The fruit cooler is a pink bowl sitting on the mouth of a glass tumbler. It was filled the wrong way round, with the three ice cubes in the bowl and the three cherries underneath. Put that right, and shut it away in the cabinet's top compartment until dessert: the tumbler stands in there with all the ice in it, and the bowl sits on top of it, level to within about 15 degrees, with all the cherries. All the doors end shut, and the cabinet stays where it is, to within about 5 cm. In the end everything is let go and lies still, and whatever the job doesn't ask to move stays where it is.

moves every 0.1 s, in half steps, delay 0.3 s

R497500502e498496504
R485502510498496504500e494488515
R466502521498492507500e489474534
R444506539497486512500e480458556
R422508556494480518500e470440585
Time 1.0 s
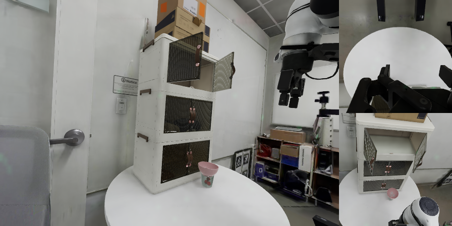C502 R598495363494600506416498445089e667426260

R403514574492476522500e458426612
R389522592492476522500e442420637
R380534609492476522500e424418656
R375550623493476521500e406424672
R376568637498478520500e389436683
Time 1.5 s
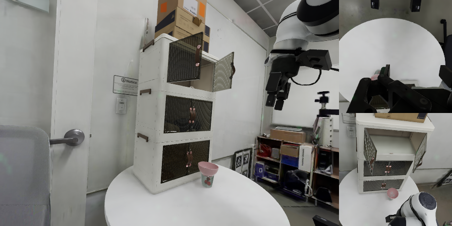C502 R588497370485599505422491438089e663421268

R382588648502480516500e376454689
R391610656506482511500e361472690
R403628662509484505500e350494685
R417644664514486502500e343516679
R433656661519486495500e340536668
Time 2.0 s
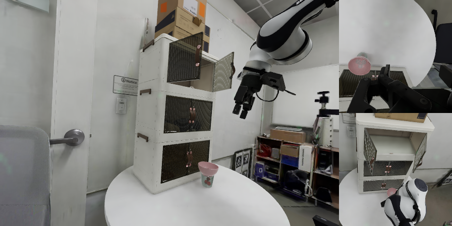C502 R568508390471596502433481429089e649410294

R451664655521486491500e341556654
R466666645525486486500e345572636
R482660639528486483500e352582616
R493648627530486479500e363590597
R503632614530486479500e378590580
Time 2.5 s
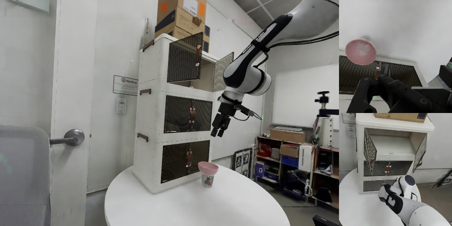C502 R557535415472596508438488422089e624412323

R509614599528486481500e394586563
R511592585525488483500e413578548
R509566569519490485500e433564535
R503540553515492490500e453546521
R498516540511494494500e470528511
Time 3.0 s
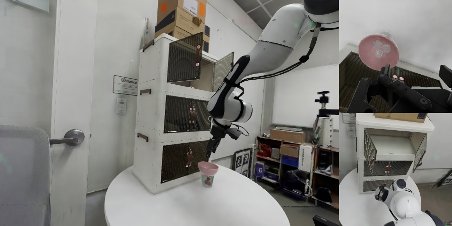C502 R559562433482596521444507417089e603426339

R494500528509496498500
R493492521507498499500
R494490518506498501500
R497492515
R497492515
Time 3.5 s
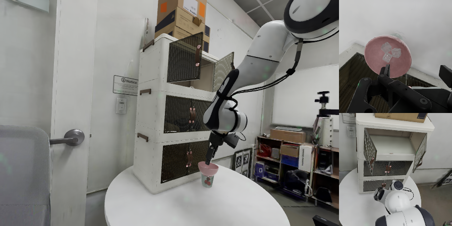C502 R560570438487596525447515416089e595433343

R497496512
R498498507
hold
hold
hold
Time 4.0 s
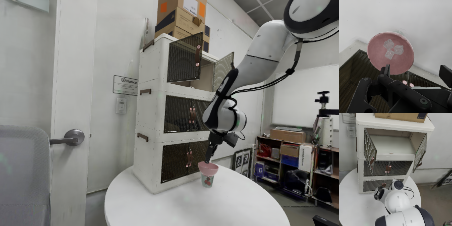C502 R560569440486595527448516416089e595433343

hold
hold
hold
R500506500500500500460
R497512500500500500460
R494528499500500500460
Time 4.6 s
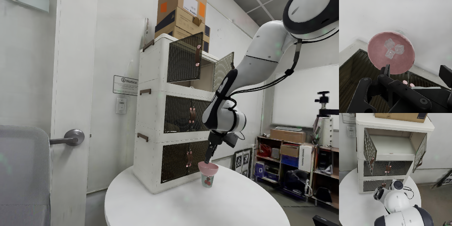C502 R560569440487595528448517416089e594434343

R490542500500500500460
R486556501500500500468
R484566505500500500478
R486566511498500501488
R488560517
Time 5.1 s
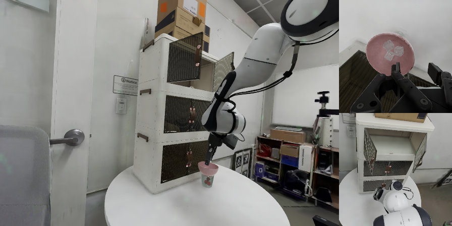C502 R559572440487595528448518416051e593435344

R489548519
R489538519
R491526515
R490518510
R492508506
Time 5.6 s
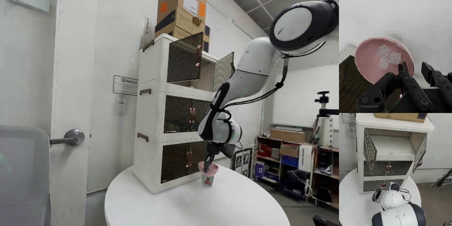C502 R558583441488595528448518416033e589442348

R492504503
R494500502
R493500501
R496500501501500504467
R497500500500500503467
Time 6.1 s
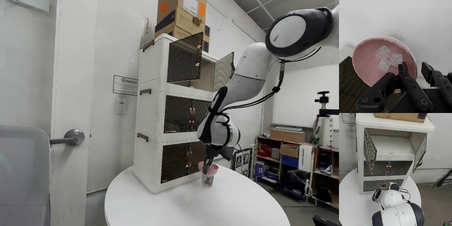C502 R557586443488595528448518416033e589445350

R499500498500500503470
R499498498498500501480
R499498498500500500490
R499498498500500500494
R499498498500500500494
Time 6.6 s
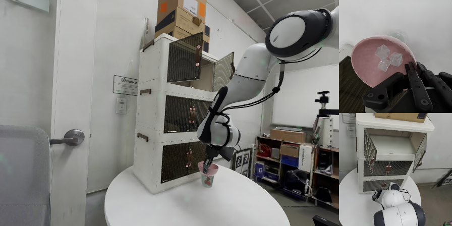C502 R557586443487595528448517416008e590445351

R499498498500500500494
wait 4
R499494498
R499492498
R499484498
R499474498
R500464497
R502456496
R507458492
R510464487
R514476482495500497494
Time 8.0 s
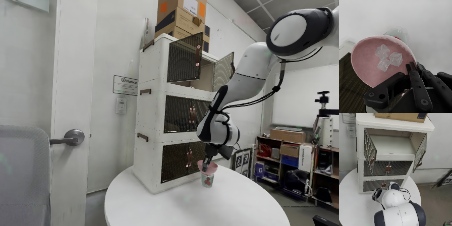C502 R556584444486595529448518416006e590444351

R515484480495502497494
R516492482495502497494
R515494483495502497494
R513496485495502497494
R513494485495502497494
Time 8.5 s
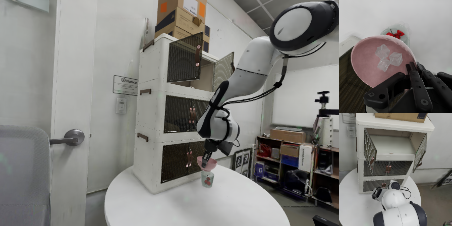C502 R555579445485594530448519416006e591442349

R510494487
R507494489
R503496495
hold
hold
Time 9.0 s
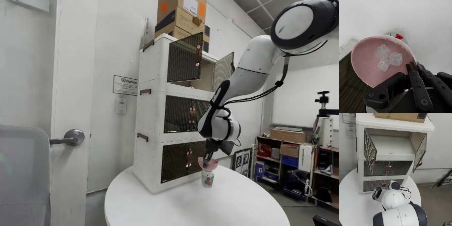C502 R556579443487595529448518416006e591441348

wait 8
R494502492500496500494
R490504480
R477506454500490500494
R467506429500484500494
R474502437501486502494
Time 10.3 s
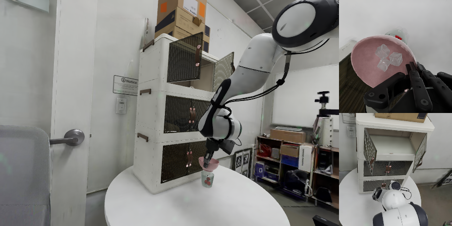C502 R557578442487595528448517416006e591440347

R473496430504482502494
R475492426504480502494
R476490420506480501494
R471490414506480501494
R470490409506478501494
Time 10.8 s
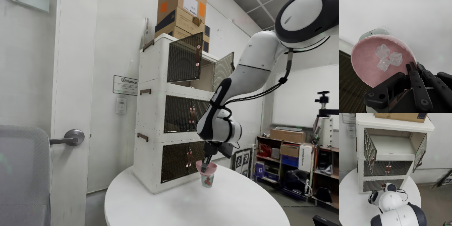C502 R551581432485596525454516413006e590439345

R471490411506478501494
R472494413504478502494
R472498413504480502494
R478498426507482502494
R480514432507484502494
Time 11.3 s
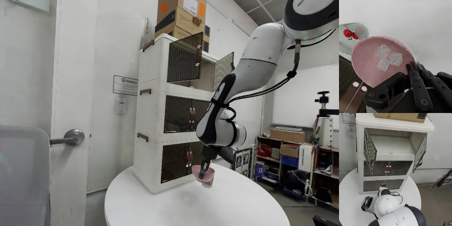C502 R544582415483596523465515408006e590436340

R481530436507486502494
R490526457506490501494
R495542474506494501494
R499552488506498501494
R498556494
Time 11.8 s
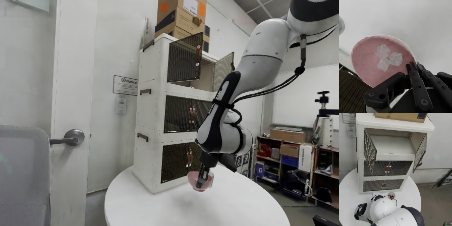C502 R538585400480596521474515405006e589435338

R499558498
R495552504
R492544509505500503494
R490536513505500503494
R491528515505500503494
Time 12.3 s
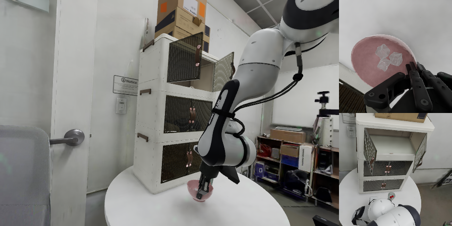C502 R538593394480596520476515404006e587439341

R492526516507498502494
R492524516507498502494
R491524515507498502494
R493520513
R494518515
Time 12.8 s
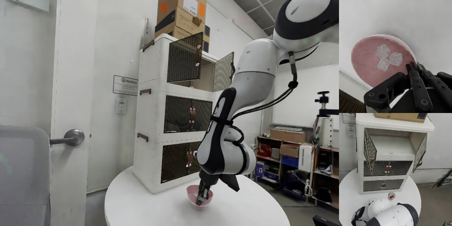C502 R537598393480596520476515404006e585444345

R494514515
R495512517
R495508517
R494506515504498502520
R494506515504498502520
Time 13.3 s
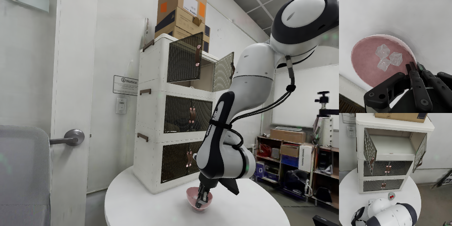C502 R537601393480596521476515404006e584446346

R495506514504498502519
R497506512504500502509
R501508507
R500506503
hold
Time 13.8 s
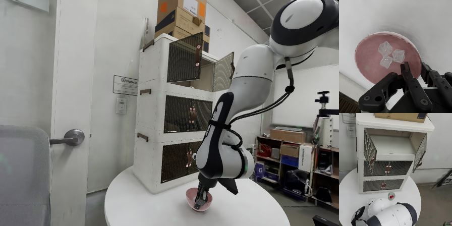C502 R536601395479595522476516404026e584447347

hold
hold
hold
hold
hold
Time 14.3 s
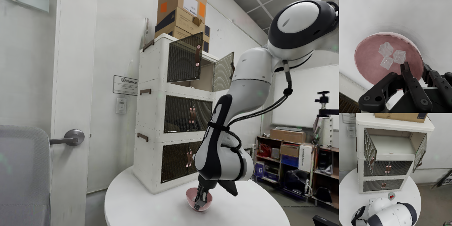C502 R536602395479595522476517405026e584448348

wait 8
R503498500
R503498500
R503498500
R503498500
R504494499
R505488496
R508476494
R511464489
R516454488498496497500
R519446488496492495500
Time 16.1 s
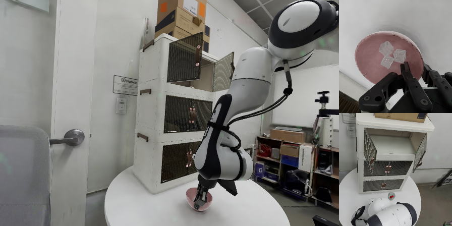C502 R536601396479595523476517405026e584447347

R521452494493484491500
R522462503489478489500
R522480516485470484500
R524496527484462480500
R521508537483458478512
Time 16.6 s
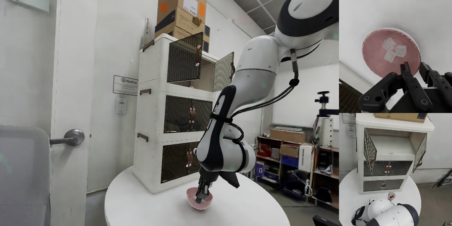C502 R538594396480595523480518404026e586442343

R516514543484456477512
R507516532488468484509
R506520533490470485500
R507526528490472485500
R508530529489472483500
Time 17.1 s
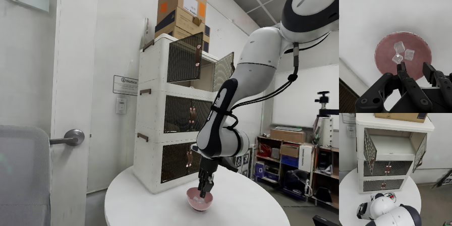C502 R542591402487599511502512401038e587438340

R507528525492478486500
R506528523493482488500
R506526521493482488500
R507526522493482488500
R508524524493482488500
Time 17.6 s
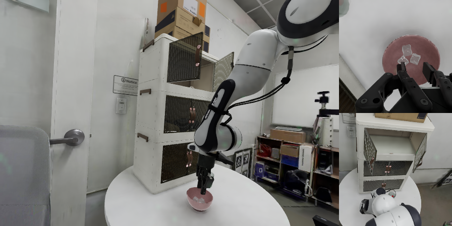C502 R543592406492600505517507402038e586440342

R508524524493482488500
R510524523493484488500
R508524517493488491500
R508522514494492492500
R507520509495494494500
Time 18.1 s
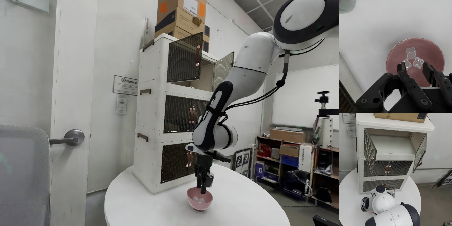C502 R543593409496600502527503404038e585442343

R509520508496496495500
R509518508496496495500
R509518508496496495500
R508516507496498495500
R504512505
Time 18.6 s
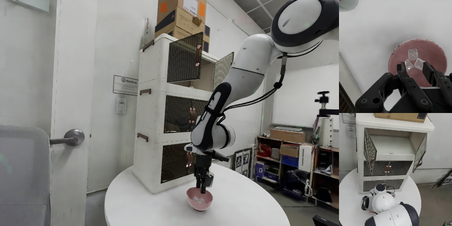C502 R543594410498600501530502404038e585443344

R500506503
hold
R495498497
R496498495
R499498496
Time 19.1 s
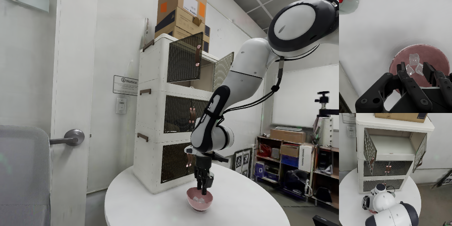C502 R545596411501600500531499405038e584445345

R500498497
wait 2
R500498497
R500498497
R500496497
R500496497
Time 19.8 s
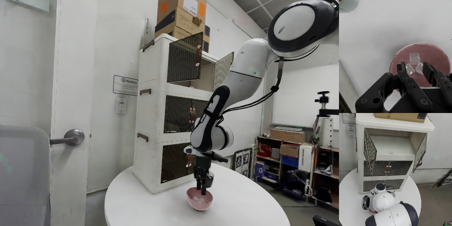C502 R544596411500600499531499405038e584446346

R502496499
R502496499
R508498494500494500500
R514500489500490500500
R517508486501486502500
R519512488501480502500
R509520498502480503500
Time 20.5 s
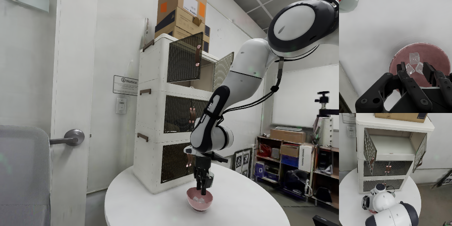C502 R544596411501600499531499405038e584446346

R500526510502482503500
R494532512504486502500
R493538513504490502500
R490544513504492502500
R491548515505492503500
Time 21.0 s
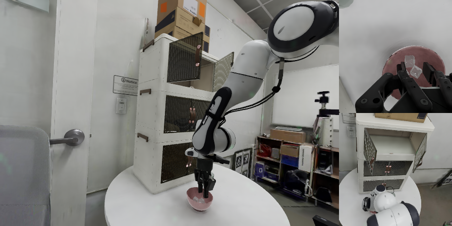C502 R546598408501600498538497408038e585446347

R491546517505494503500
R494542518505494503500
R494534518505494503500
R494528518505494503500
R494522518504494502500
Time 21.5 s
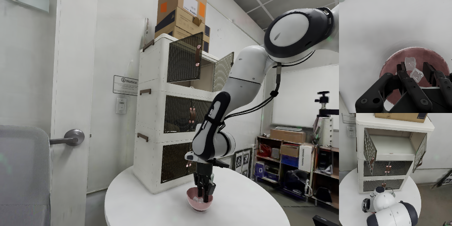C502 R546603408501600498540497408038e584449348

R492518516504496502500
R497516512504496502500
R503516508504496502500
R505516506504496502462
R503516508504496502462
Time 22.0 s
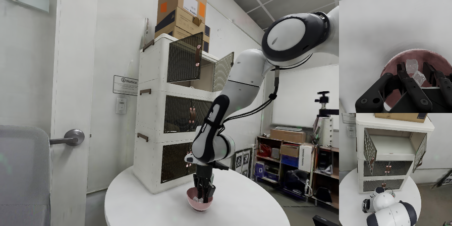C502 R546605408501600498540498408038e583451349

R503514508504496502466
R502514506504496502476
R502514506504496502479
R502514506504496502479
R502514506504496502479
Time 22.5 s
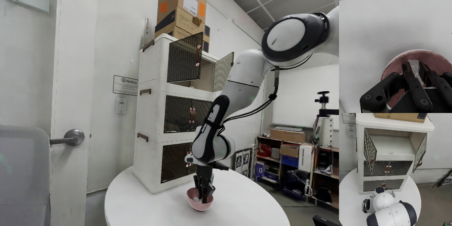C502 R546606408501600498540498408021e583451349

R504514505
R502514503
R502514503
R502514503
R509510498
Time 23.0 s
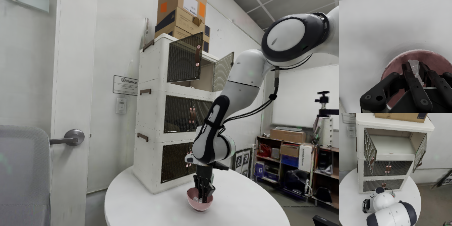C502 R546606409501600499542499409021e583451349

R512506493
R512492493
R512478493
R512454493
R512430493
R509410495
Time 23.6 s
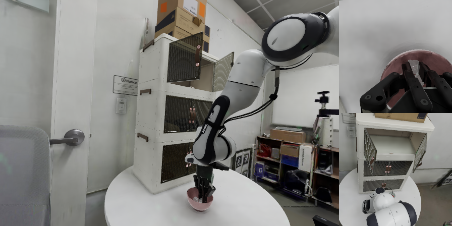C502 R546606409500600500542500409021e584450349

R508398491
R504410489
R500426490
R501450489
R506468488
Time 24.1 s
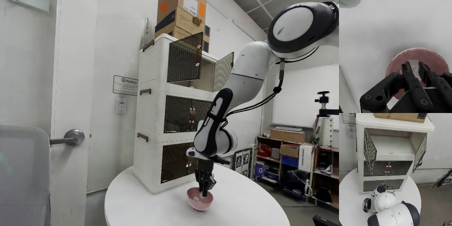C502 R546597410499600502541502409021e586445347

R510480487
R512484486
R509484488
R504484492
R502488496
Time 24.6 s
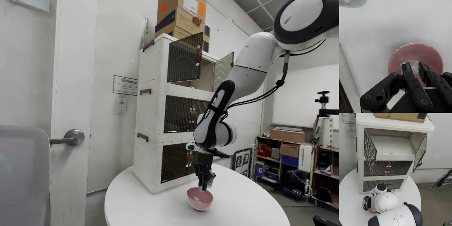C502 R546591410499600501542501409021e587441345

R499494498
hold
hold
R498504501
R498504501
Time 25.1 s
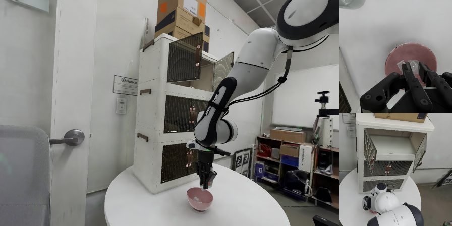C502 R546589409500600500542499409021e588439343

R498504501
R498504501
R498504501
R498504501
R500504503
R507504502
R517504502501498502490
R544504501501494502490
R565504502501490502490
R586500503502486503490
R598494502502484503490
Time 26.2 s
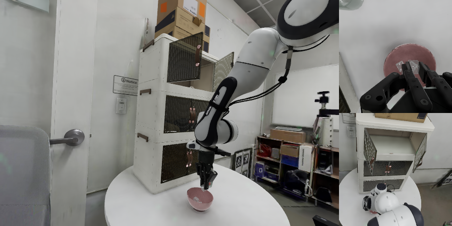C502 R548589408501600499542499409021e588439343

R581488500501484504490
R579490497502484506490
R578492495502482506490
R562494495502484506490
R560510496502484506490
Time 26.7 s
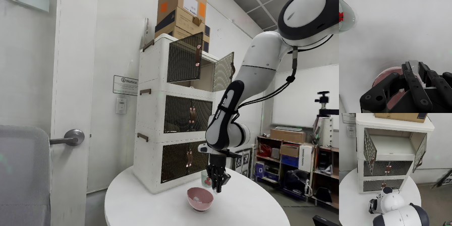C502 R563592409503600499546498411021e592437346

R557524498502484506490
R540520499502488506490
R530534502504490505490
R519544505504490505490
R513550507504490505490
